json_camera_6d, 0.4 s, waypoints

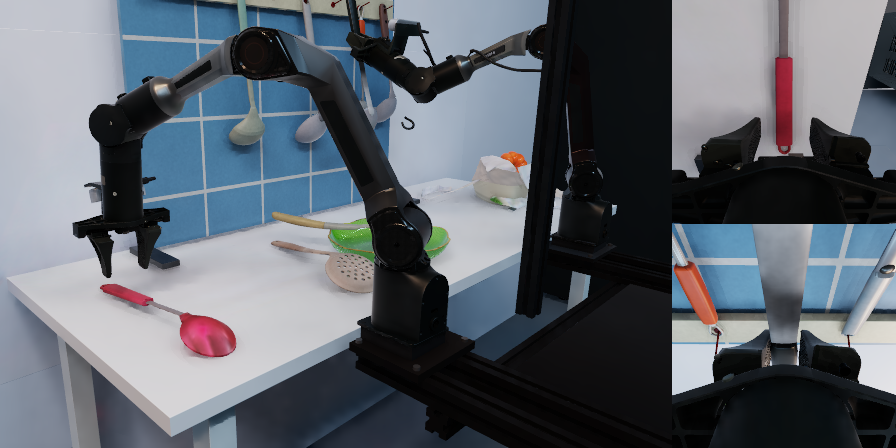R 48 -429 1264, -62 -63 47, -71 19 -68, 23. L -328 62 854, -8 94 32, -69 18 -70, 52. Camera 358, 1 -96 -27
{"right": {"position": [0.048, -0.429, 1.264], "rotation": [-0.341, 0.755, 0.560, -0.709, 0.185, -0.681], "gripper": 0.023}, "left": {"position": [-0.328, 0.062, 0.854], "rotation": [0.715, 0.278, -0.642, -0.695, 0.177, -0.697], "gripper": 0.052}}

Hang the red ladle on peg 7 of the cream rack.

{"right": {"position": [0.048, -0.428, 1.264], "rotation": [-0.343, 0.755, 0.559, -0.708, 0.183, -0.682], "gripper": 0.000}, "left": {"position": [-0.329, 0.110, 0.868], "rotation": [0.719, 0.278, -0.637, -0.690, 0.177, -0.701], "gripper": 0.052}}
